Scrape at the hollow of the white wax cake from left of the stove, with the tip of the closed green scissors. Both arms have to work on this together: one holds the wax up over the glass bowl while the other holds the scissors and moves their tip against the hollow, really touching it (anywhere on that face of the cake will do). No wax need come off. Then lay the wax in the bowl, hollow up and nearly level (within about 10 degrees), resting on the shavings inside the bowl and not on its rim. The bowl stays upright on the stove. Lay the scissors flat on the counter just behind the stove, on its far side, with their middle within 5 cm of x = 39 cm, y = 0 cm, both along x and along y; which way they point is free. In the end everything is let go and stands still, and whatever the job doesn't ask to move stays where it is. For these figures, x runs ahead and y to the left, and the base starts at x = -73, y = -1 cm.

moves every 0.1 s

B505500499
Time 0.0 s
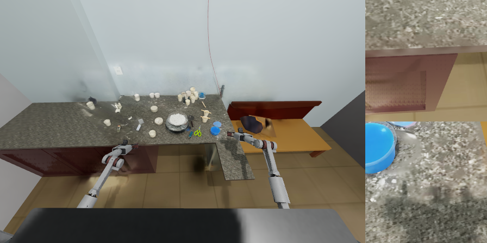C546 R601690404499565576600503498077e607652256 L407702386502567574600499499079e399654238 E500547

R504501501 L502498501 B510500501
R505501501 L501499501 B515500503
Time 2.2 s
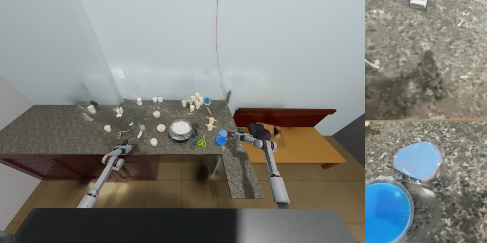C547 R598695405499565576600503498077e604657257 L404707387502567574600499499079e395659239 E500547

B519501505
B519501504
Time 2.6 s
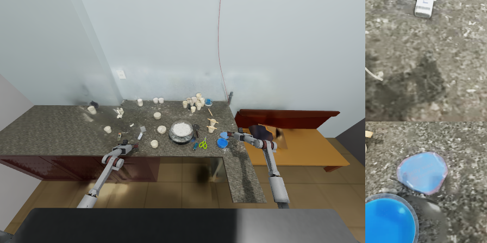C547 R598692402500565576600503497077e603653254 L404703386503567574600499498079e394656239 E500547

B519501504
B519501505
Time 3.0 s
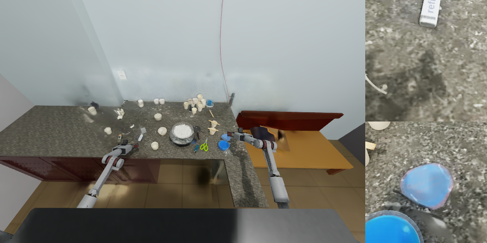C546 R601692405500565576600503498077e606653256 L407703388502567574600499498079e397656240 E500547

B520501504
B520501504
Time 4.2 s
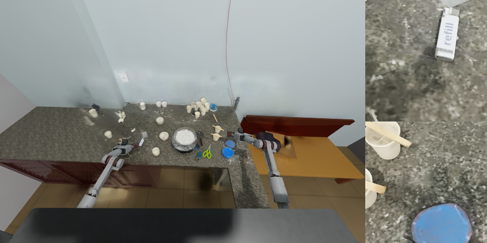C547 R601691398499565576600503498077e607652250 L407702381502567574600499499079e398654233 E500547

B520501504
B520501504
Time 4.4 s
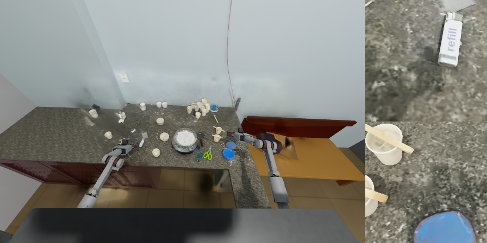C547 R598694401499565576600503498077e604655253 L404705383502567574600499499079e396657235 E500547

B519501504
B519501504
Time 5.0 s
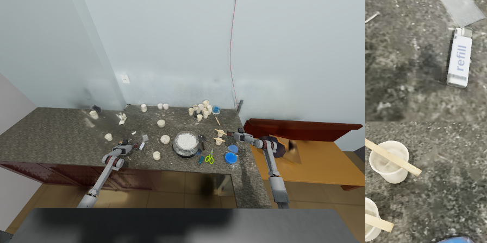C547 R601692404499565576600503499077e608653256 L407703385501567574600499499079e400655237 E500547

B519501504
B519501505
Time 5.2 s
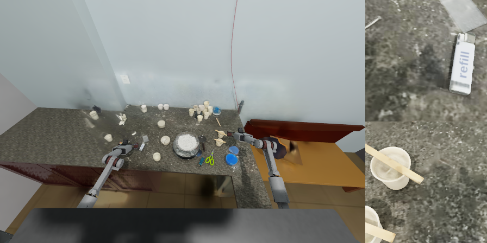C546 R601690404499565576600503498077e607651256 L407701386502567574600499499079e398653239 E500547

B520501505
B520501505
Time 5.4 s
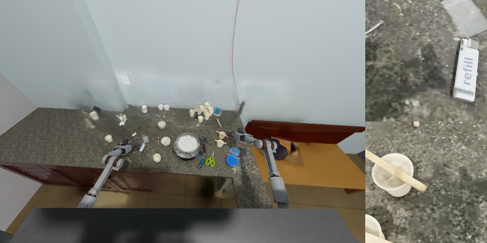C546 R597695402499565576600503498077e604657254 L403707384502567574600499499079e395659237 E500547

B520501504
B519501504
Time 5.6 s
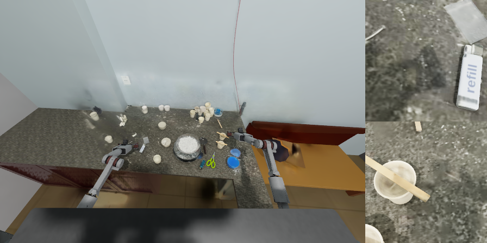C546 R598691402500565576600503498077e603652254 L404702385502567574600499498079e395654238 E500547

B519501504
B519501504
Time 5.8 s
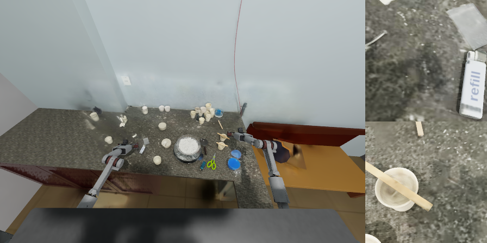C547 R598692403499565576600503499077e605654254 L404704384501567574600499499079e396656236 E500547

B519501505
B519501505
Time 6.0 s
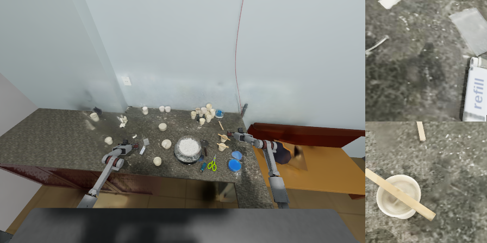C546 R597691403500565576600503497077e602652254 L403702386502567574600499498079e394654239 E500547

B519501505
B519501504
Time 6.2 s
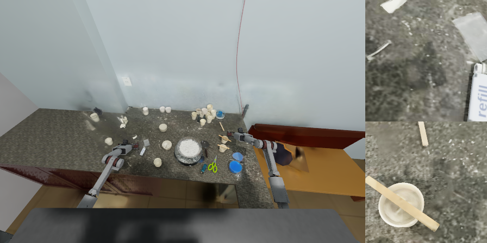C546 R599693400499565576600503498077e604654251 L405704382502567574600499499079e396656234 E500547

B519501504
B520501504
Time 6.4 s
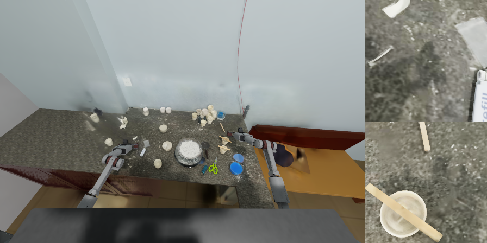C546 R599692403500565576600503497077e604653255 L405703387502567574600499498079e395655239 E500547

B520501505
B520501505
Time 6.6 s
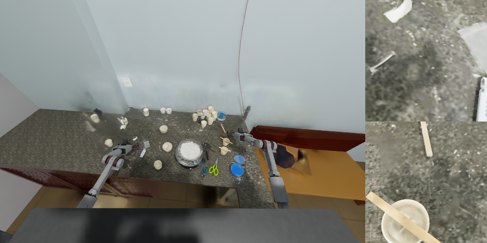C547 R601691404498565576600503500077e609653256 L407703382500567574600499501079e401655235 E500547

B519501504
B519501504
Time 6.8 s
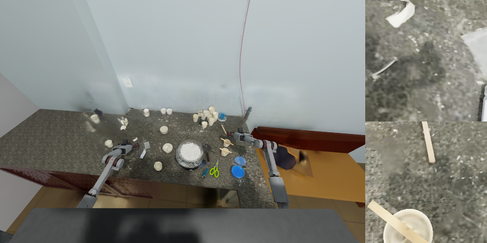C547 R599689401500565576600503497077e603650252 L405701385503567574600499497079e395653238 E500547

B519501504
B519501505
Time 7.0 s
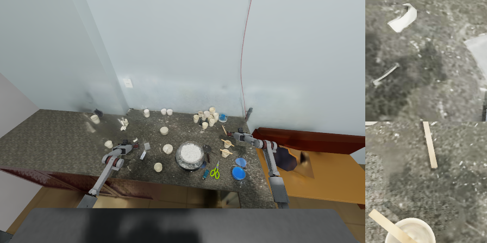C546 R600691402500565576600503496077e604652254 L406702388503567574600499497079e395654240 E500547

B519501505
B519501504
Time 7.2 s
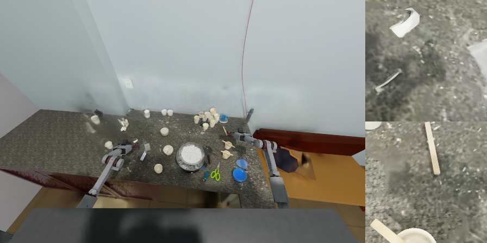C546 R598691403499565576600503498077e603652255 L404702386502567574600499499079e395654238 E500547

B519501504
B520501504
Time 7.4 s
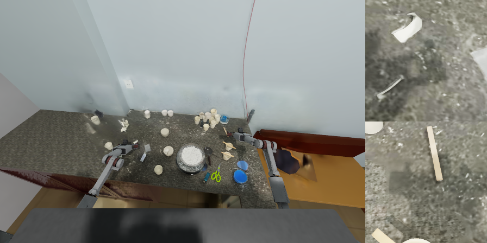C546 R603689403499565576600503498077e608651255 L409701386502567574600499499079e400653238 E500547

B520501504
B520501505
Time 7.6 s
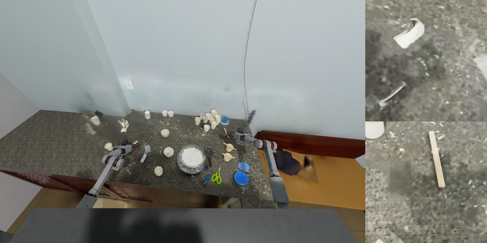C547 R597696400499565576600503498077e603657251 L403707382502567574600499499079e395659234 E500547

B519501505
B519501505
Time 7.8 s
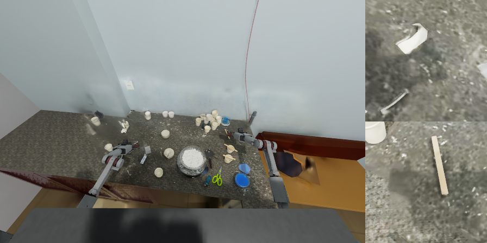C547 R600694404500565576600503497077e605655256 L406705387502567574600499498079e396658240 E500547

B519501504
B519501504
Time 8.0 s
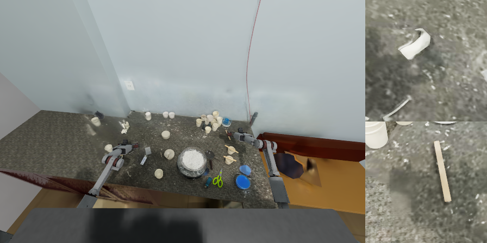C547 R598695398500565576600503498077e603656250 L404706382502567574600499498079e394658234 E500547

B519501504
B519501505
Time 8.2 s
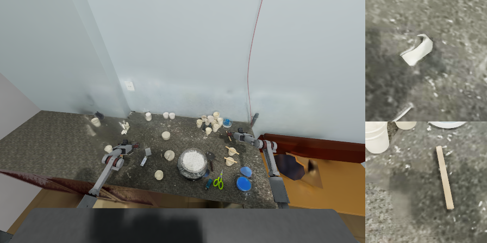C546 R602695404499565576600503498077e607657255 L408707386502567574600499499079e399659239 E500547

B519501505
B515501503
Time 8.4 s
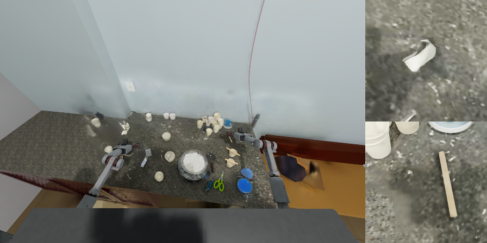C546 R599689406499565576600503498077e605651257 L405701389502567574600499499079e397653241 E500547

B510501502
B505501501
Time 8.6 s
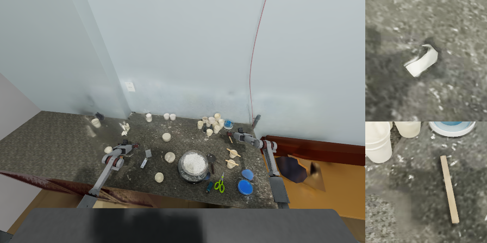C546 R599689405499565576600503498077e605651257 L405701388502567574600499498079e397653241 E500547

hold
hold
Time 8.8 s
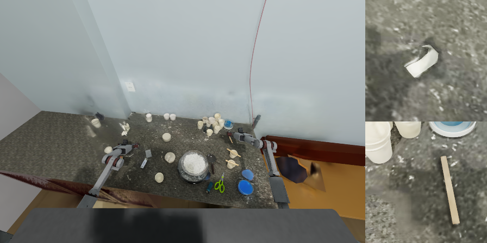C547 R598691404499565576600503498077e604652255 L404702386502567574600499499079e395654238 E500547

hold
R497501491498503501500 L507500498499506501500
R494502483497506501500 L514501496499512501500
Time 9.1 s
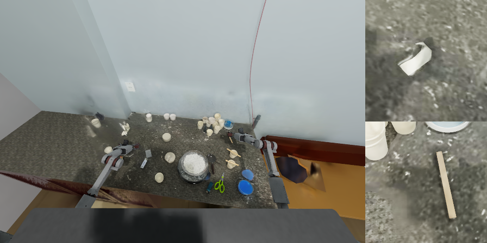C547 R599691402502567574600503494077e602653254 L407703385506568573600499493079e391654239 E500547

R489502473495509502500 L522501494498519502500
R485504463493512503500 L529501492497525504500
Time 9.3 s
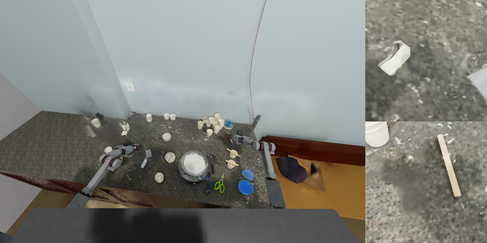C547 R597692397505569572599504489077e598653252 L411703384514569571598499481079e384653240 E500547

R483504460493513503500 L530500493498527504500
R482504460493513504500 L530502492498527504500
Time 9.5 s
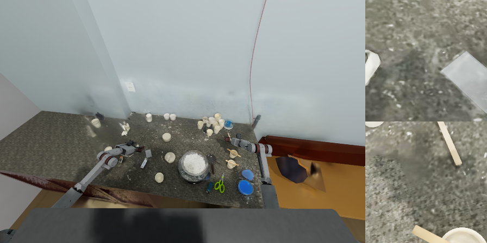C547 R594693388511573567598505478077e590654248 L419703382527570566592501461079e371648245 E500547

R482504460493513504500 L530503492497527505500
R482504459492513504500 L530502492497527504500
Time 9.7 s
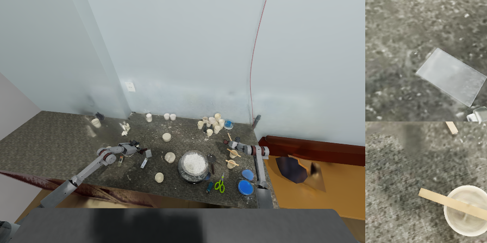C547 R590694377517578560594507466077e580653243 L428704380540573555579503438079e359641256 E500547

R481504459492513504500 L530498494498527503500
R482503460493514503500 L530499494497527504500
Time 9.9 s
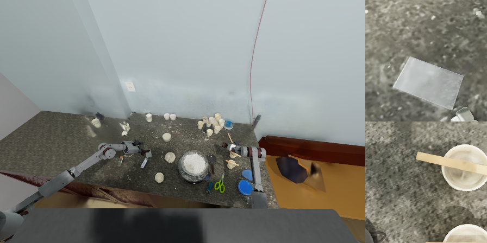C547 R587695368521582553589506455077e573652240 L435704377549575544564503423079e353634266 E500547

R482504459493514503500 L532500494497527504500
R482503460493513503500e490498490 L529499496498527504500
